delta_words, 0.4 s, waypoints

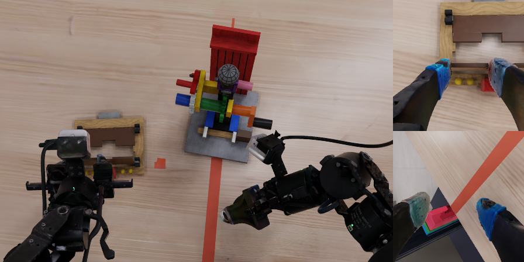R 61 822 152, -73 67 -14, 58 72 38, 44. L -187 858 248, -5 71 71, 100 3 5, 35. Camera 909, 0 94 33, 100 0 0

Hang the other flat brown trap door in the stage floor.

R right 0 open 1 L left 1 down 6 away 2 tipnear 7 close 35
